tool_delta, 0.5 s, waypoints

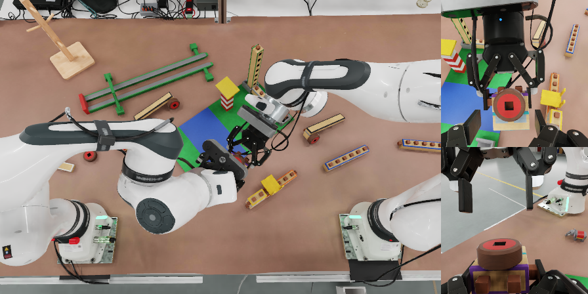R 41 809 250, -57 50 -65, -75 1 66, 75. L 22 738 218, 41 78 47, 73 2 -68, 70. Camera 1036, -1 94 35, 100 1 0

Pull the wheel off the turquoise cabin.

R501497499500499500460 L500502502500500500501
